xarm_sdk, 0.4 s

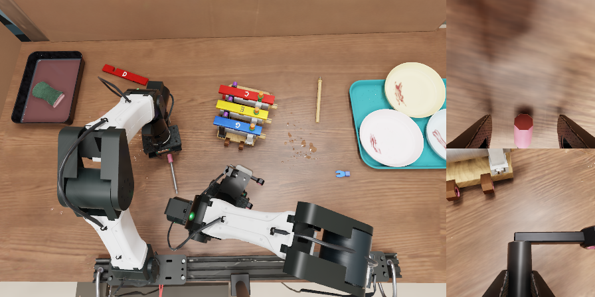R 213 18 65, 62 -34 -71, -49 -87 -1, 17. L 318 216 17, -20 -5 -98, 24 -97 0, 47. Camera 63 38 795, 33 2 -95, -2 -100 -3
right.set_servo_cartesian([213.1, 18.0, 65.5, -179.0, -44.7, -30.0])
right.set_gripper_position(150)
left.set_servo_cartesian([318.2, 215.9, 17.0, -179.9, 11.6, 14.0])
left.set_gripper_position(425)

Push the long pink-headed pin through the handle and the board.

right.set_servo_cartesian([213.2, 18.0, 65.6, -179.0, -44.8, -30.1])
right.set_gripper_position(0)
left.set_servo_cartesian([316.7, 216.0, 14.2, -179.9, 11.8, 13.8])
left.set_gripper_position(384)
